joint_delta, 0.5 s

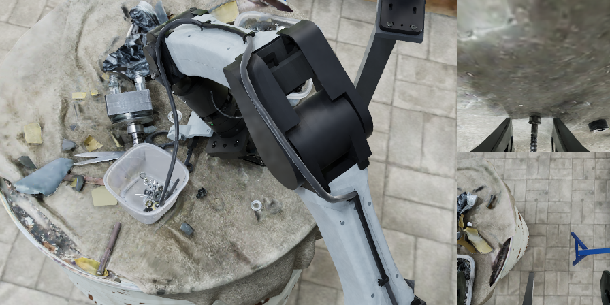R joints -13 77 99 -83 -7 -11, 278 -354 322, 49 0 -87, -1 -100 -1, 98. L joints -43 133 94 -80 20 -33, 192 49 15, -55 5 -83, -9 -100 0, 30. Camera 177 428 792, 8 -43 -90, -98 -18 0

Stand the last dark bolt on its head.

L500460518481499500501
